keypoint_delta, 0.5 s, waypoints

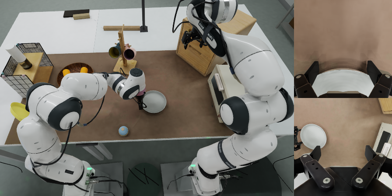R 254 631 702, -6 100 1, 98 5 19, 88. L -43 1019 566, 4 100 1, -11 0 99, 88. Camera 1028, 0 86 51, 100 0 0

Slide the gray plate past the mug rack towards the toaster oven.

L521507511491501498490500498
